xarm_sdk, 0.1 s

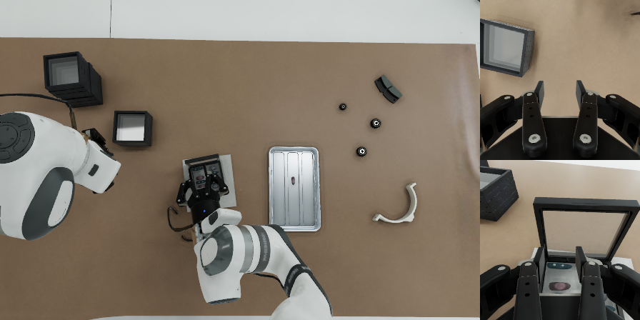R 525 100 41, 85 23 -47, 26 -96 0, 38. L 526 297 151, 3 1 -100, -97 -23 -3, 44. Camera 427 7 886, 15 -3 -99, 0 -100 3
right.set_servo_cartesian([524.7, 99.9, 41.3, 179.9, -62.1, 15.3])
right.set_gripper_position(365)
left.set_servo_cartesian([526.4, 297.3, 151.0, -178.0, 0.0, -76.7])
left.set_gripper_position(431)

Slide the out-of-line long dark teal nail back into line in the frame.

right.set_servo_cartesian([527.7, 100.9, 38.5, 180.1, -61.9, 15.1])
right.set_gripper_position(361)
left.set_servo_cartesian([526.5, 297.1, 150.8, -178.0, 0.0, -76.8])
left.set_gripper_position(427)
